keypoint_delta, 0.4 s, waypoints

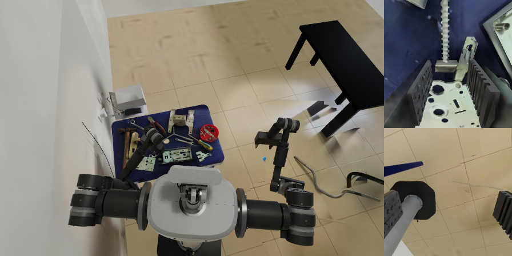R 464 1320 622, -3 100 -1, 100 3 -7, 80. L -213 1371 604, 0 100 0, 87 0 -49, 32. Camera 1401, 1 87 49, 100 -2 0

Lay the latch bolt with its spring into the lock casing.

R502499502 L501512500494501501502500497
